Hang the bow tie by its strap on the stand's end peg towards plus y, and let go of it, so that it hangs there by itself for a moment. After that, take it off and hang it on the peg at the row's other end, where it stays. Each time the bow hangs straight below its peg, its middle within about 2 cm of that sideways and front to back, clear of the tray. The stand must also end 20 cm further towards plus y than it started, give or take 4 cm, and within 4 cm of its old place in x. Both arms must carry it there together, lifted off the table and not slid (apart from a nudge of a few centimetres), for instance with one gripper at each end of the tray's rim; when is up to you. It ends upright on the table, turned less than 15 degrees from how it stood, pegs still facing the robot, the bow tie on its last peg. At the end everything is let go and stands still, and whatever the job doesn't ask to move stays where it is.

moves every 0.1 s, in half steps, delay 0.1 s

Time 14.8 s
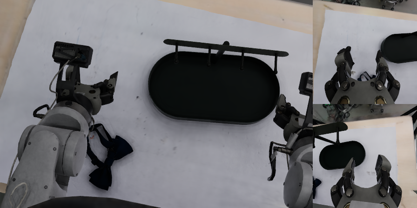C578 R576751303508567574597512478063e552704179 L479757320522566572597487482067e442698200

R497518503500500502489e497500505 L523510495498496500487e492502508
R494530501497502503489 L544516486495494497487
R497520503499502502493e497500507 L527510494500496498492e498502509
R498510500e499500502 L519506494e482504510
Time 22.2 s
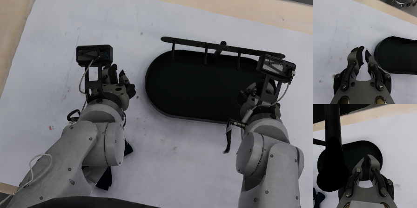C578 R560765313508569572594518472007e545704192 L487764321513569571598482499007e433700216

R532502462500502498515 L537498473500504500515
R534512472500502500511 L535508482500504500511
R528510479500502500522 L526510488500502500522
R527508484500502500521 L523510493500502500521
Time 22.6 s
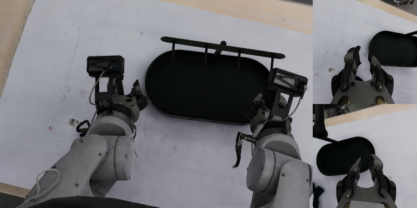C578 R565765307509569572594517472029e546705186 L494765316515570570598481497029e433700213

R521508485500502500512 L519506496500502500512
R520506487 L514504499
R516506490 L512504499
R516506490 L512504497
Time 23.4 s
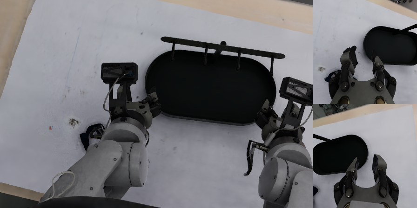C578 R571767304509569572594517471041e548705183 L500767313516570570598481496040e437700213

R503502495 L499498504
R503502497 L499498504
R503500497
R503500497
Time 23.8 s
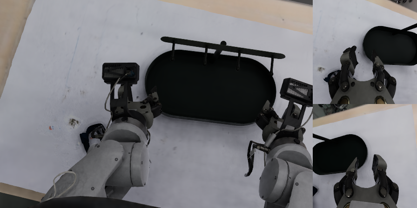C578 R571767304509569572594517471041e548705183 L500767314516570570598481496040e438700213

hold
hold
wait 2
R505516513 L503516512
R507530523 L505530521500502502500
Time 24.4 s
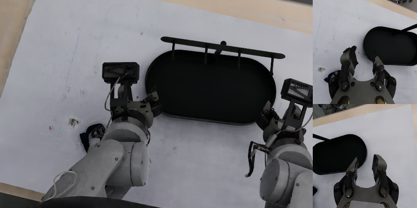C578 R571769304509569572594517471041e548705184 L500768315516569570598482496040e438700214

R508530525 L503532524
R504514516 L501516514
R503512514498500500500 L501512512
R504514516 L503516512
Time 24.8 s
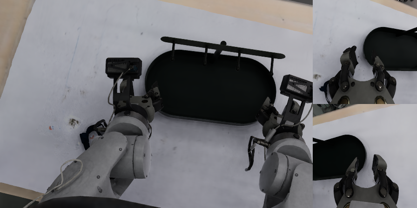C578 R572774307509570571594517471041e550705189 L500773318516569570598483495040e441700218

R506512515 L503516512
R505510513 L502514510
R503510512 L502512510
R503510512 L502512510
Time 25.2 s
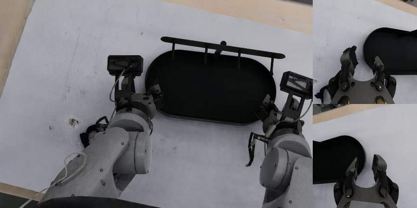C578 R573776309509570571594517471041e550705192 L501776321516569570598483495040e443700220

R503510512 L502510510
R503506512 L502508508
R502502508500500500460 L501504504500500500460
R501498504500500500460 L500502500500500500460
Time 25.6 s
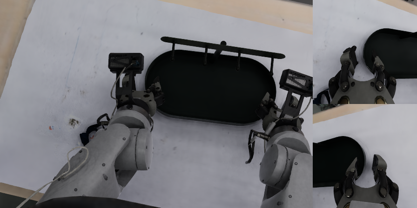C578 R573778311509570571594517471028e551705194 L501777322516569570598483495027e444700222

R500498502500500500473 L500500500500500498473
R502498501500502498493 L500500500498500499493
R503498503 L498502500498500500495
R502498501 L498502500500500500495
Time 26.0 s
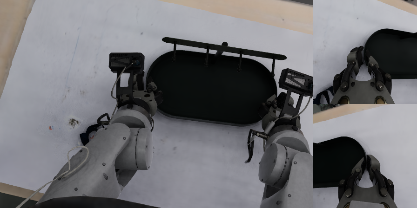C578 R573778311510570571594517470005e551705194 L501777322516570570598482495005e444700222

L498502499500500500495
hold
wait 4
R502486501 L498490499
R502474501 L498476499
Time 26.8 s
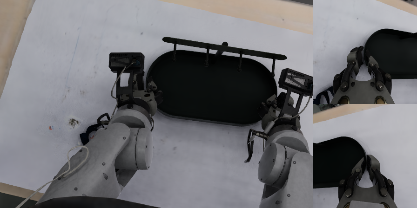C578 R573778310510571570594517470005e550705194 L501777322516570570598482495005e443700222

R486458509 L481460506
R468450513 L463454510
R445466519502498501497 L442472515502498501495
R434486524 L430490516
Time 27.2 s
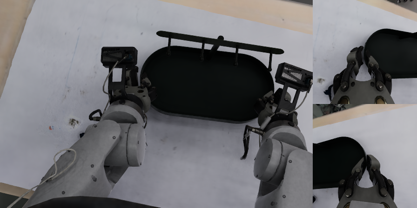C578 R567771312510570570594517470005e547704193 L496769323517570570598482495006e437700220

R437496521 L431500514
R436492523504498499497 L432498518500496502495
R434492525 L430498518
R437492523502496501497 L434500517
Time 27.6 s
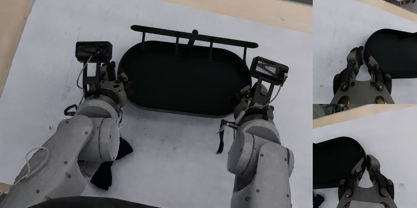C578 R554771315510570570594516471005e542704195 L482769326515570570598482496006e430700219

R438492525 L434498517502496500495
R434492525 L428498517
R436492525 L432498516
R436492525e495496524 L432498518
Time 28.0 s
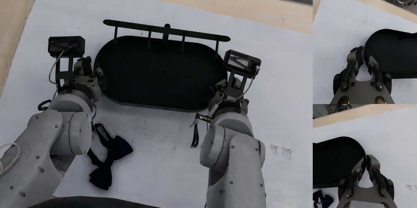C578 R541771319508571570594517472005e538702199 L470770329515570570598482497006e423700218

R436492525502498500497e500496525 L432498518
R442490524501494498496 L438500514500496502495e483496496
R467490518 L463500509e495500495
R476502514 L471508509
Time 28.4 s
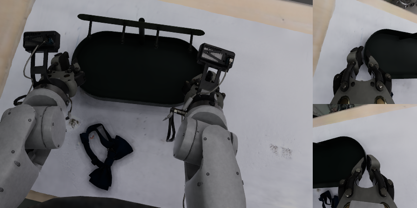C578 R531771322507571570595517473005e536701203 L459770331514570570598482498005e419699218

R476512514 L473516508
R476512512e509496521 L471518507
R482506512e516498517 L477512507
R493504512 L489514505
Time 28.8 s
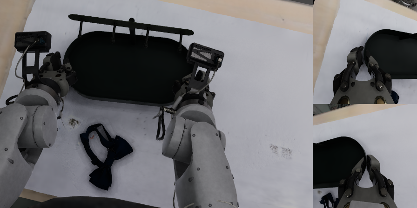C578 R526775323507571570595517473005e536700206 L455773332514570570598482498005e418699219

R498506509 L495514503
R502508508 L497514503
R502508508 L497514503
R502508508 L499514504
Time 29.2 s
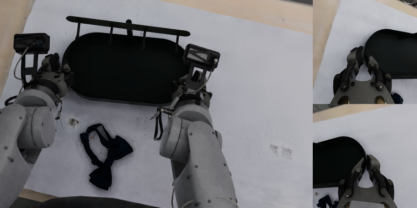C578 R526777323507571570595517473004e537700208 L454776332514570570598482498005e419699220

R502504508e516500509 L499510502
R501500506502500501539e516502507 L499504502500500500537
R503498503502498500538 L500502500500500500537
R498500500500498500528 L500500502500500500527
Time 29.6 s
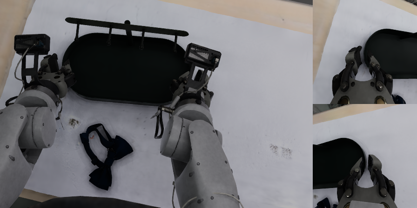C578 R527778324508570571595517473033e539700209 L454777332513570571598483499033e419699220

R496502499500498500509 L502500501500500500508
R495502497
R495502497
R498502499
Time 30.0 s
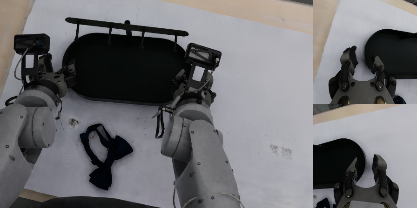C578 R527778324507570571595517474041e539700209 L454777333513570571598483499041e419699220

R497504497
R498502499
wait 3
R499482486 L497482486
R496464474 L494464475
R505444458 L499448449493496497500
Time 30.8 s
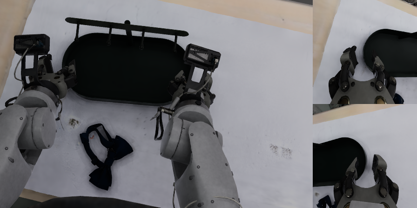C578 R526774322507570571595517474041e540701204 L454774330513570570598483499041e418698217

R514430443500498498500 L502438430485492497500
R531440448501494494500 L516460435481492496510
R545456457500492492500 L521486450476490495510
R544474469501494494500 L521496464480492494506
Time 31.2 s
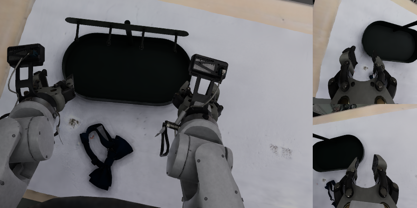C578 R531762312507570571596514477041e545704192 L455767317510580559598481509049e415698210

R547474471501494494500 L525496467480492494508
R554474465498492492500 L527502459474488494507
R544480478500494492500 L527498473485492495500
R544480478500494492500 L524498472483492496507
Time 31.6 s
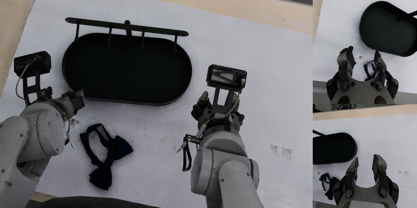C578 R539757307506570571598510482041e552705185 L460767310509587548596480519056e418698210

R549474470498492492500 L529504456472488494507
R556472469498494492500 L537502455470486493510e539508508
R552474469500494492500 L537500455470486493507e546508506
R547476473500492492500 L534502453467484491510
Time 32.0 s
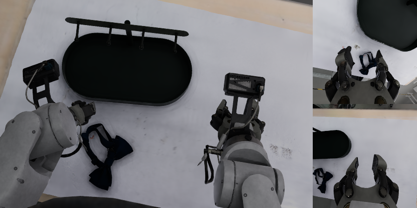C578 R548752301506570571599505488041e559704179 L466769299509596527593482533067e423699212

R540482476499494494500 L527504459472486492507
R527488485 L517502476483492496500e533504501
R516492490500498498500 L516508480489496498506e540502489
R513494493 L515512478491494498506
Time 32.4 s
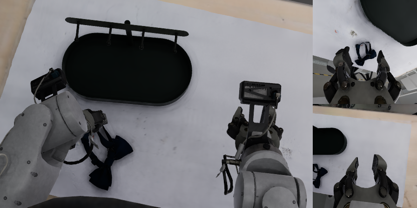C578 R554749297505571571600502491041e564703175 L470770293511599513589485542076e429700213

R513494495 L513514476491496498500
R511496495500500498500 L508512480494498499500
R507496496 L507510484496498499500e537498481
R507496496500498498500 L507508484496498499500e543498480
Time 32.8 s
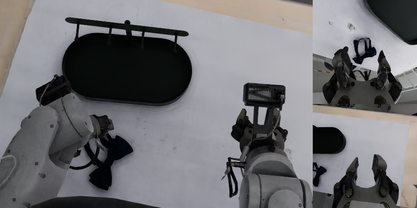C578 R555749297505571571600501491041e566702174 L472772290511599510589486544079e433700211

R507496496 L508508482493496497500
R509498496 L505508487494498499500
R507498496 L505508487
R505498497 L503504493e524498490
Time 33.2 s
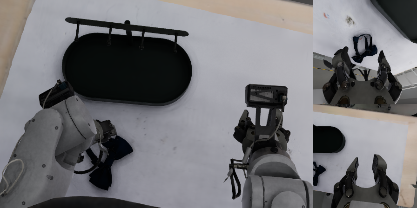C578 R556748296505571571600501492041e567702174 L474773287512599506588487546079e438700209

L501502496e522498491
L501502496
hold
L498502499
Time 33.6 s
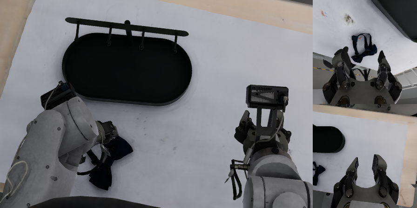C578 R557748296505571571600501492042e567702174 L474773286512599506588487546079e441700208

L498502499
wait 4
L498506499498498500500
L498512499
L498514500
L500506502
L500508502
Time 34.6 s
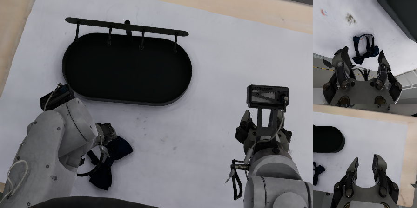C578 R557748296505571571600501492041e567702173 L473776286511599505588488547079e441700208

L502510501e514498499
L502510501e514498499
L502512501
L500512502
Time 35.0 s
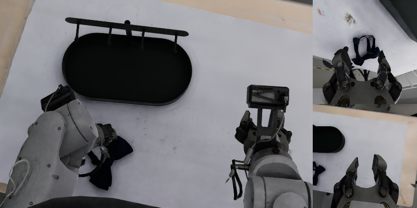C578 R557748296505571571600501492041e567702173 L474779286511599505588488547079e443699208

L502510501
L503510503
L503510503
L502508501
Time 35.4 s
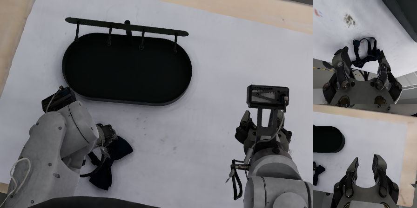C578 R557748296505571571600501492041e567702173 L474781286511599505588488547079e443699208

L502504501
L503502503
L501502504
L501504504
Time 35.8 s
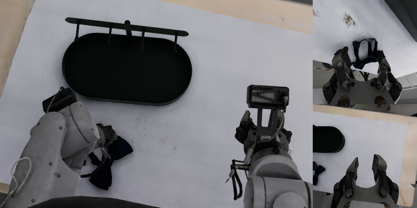C578 R557748296505571571600501492042e567702173 L474782286511599505588488547079e444699209

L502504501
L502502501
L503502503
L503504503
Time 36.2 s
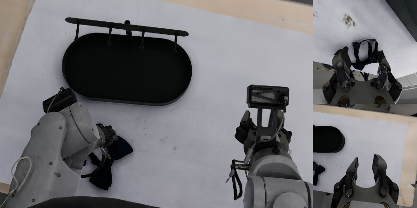C578 R557748296505571571600501492042e567702173 L474783286511599505588488547079e444699209

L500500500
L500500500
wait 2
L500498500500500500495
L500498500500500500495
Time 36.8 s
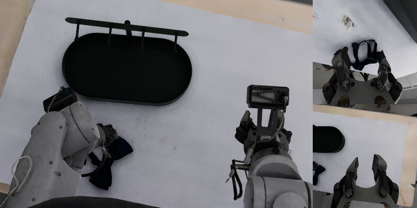C578 R557748296505571571600501492042e567702173 L474783286511599506587487547079e444699209

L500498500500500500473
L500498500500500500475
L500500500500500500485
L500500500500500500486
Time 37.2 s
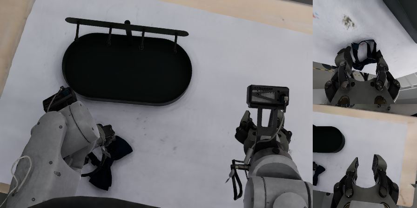C578 R557748296505571571600501492042e567702173 L474783286511599506587487547066e443699208

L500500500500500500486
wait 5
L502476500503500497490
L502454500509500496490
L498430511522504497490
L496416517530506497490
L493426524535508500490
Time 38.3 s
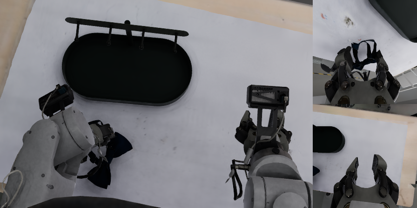C578 R557748296505571571600501492042e567702173 L474769288515597519588479542066e441698201

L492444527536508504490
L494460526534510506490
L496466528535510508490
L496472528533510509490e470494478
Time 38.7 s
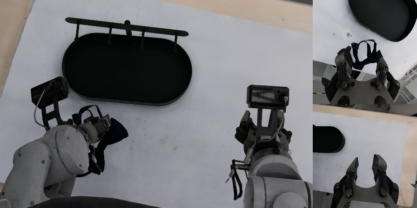C578 R557748296505571571600501492042e567702173 L473760295512589543592473530066e438696193

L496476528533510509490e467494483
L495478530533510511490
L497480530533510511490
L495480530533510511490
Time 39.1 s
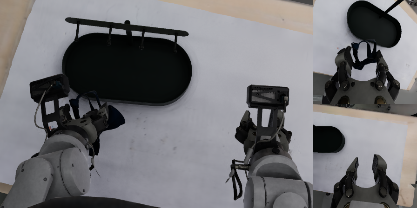C578 R557748296505571571600501492042e567702173 L472754302510576564595474516066e433695189

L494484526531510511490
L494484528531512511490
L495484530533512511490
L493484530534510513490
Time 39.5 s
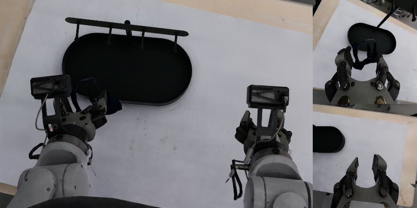C578 R557748296505571571600501492042e567702173 L471749309511559580598479502066e430694188

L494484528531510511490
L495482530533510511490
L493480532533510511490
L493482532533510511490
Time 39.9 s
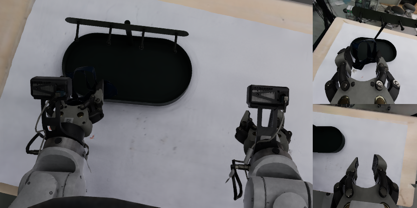C578 R557748296505571571600501492042e567702173 L470745315514538591599487491066e427695190

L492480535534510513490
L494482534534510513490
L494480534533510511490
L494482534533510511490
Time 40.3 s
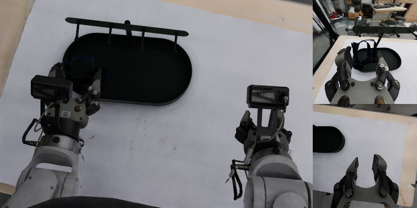C578 R557748296505571571600501492042e567702173 L469741321519515597598498482066e424697195

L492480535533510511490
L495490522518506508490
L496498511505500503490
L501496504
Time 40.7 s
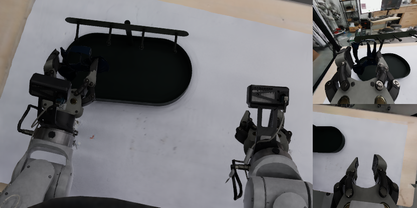C578 R557748296505571571600501492042e567702173 L468739325522503597597506478066e423698201

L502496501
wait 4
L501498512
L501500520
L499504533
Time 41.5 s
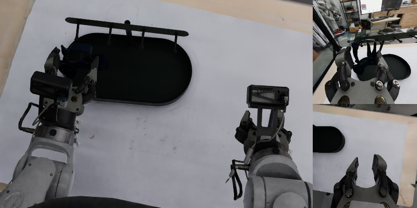C578 R557748296505571571600501492042e567702173 L468738327522502598597506478066e424698203

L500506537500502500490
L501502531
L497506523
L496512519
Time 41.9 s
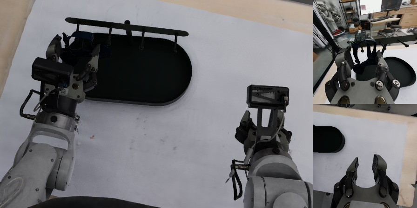C578 R557748296505571571600501492042e567702173 L469739333523501597597506477066e425699208

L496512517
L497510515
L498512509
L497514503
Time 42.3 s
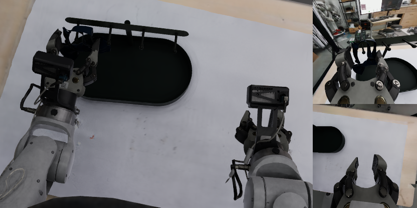C578 R557748296505571571600501492042e567702173 L468741336523501597597507477066e426700211

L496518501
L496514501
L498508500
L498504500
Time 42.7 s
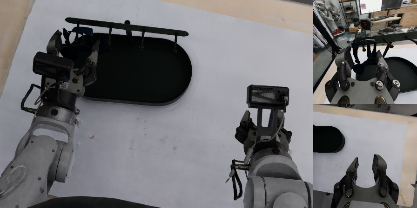C578 R557748296505571571600501492042e567702173 L468743336523501597597507477066e427700212

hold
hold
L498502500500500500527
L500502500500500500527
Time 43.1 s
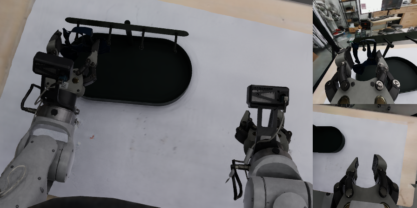C578 R557748296505571571600501492042e567702173 L468743337523501597597507477072e427700213

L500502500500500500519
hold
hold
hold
